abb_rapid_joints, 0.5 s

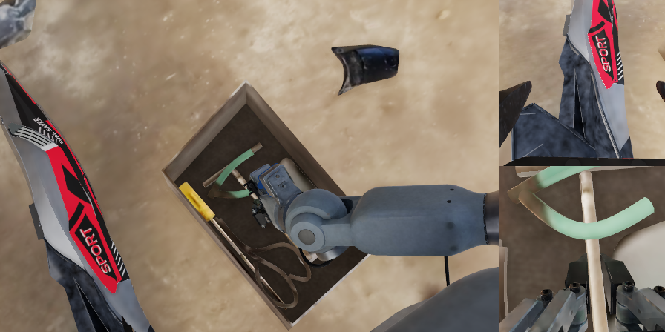R joints -52 54 -31 89 73 -20 43, 381 -149 22, 44 4 -90, 5 -100 -2, 12. L joints 114 -72 -29 -122 -12 14 -3, 306 217 225, 81 -11 -58, -14 -99 0, 101. Camera 126 42 1219, 26 -17 -95, -55 -84 0
T_ROB_R: MoveAbsJ [-51.6,54.4,-31.5,88.5,72.8,-19.5,43.5], vmax, fine, tool0;
T_ROB_R: g_MoveTo 12.5;
T_ROB_L: MoveAbsJ [114.0,-72.5,-29.4,-122.5,-12.1,14.2,-2.8], vmax, fine, tool0;
T_ROB_L: g_MoveTo 101.4;

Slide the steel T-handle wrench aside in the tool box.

T_ROB_R: MoveAbsJ [-51.1,53.6,-30.7,90.7,74.9,-21.2,45.3], vmax, fine, tool0;
T_ROB_R: g_MoveTo 0.0;
